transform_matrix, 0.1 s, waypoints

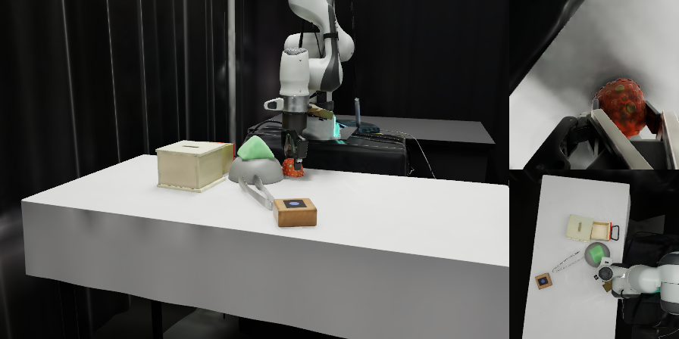R 390 16 36, 0 -1 -100, 76 65 -1, 56. Camera 1807 382 390, -92 -32 -24, -33 94 0
matrix: -0.648 0.762 -0.002 0.390 0.762 0.648 -0.009 0.016 -0.006 -0.008 -1.000 0.036; gripper: 0.056

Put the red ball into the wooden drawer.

matrix: -0.648 0.762 -0.004 0.394 0.762 0.648 -0.004 0.002 -0.001 -0.005 -1.000 0.092; gripper: 0.016
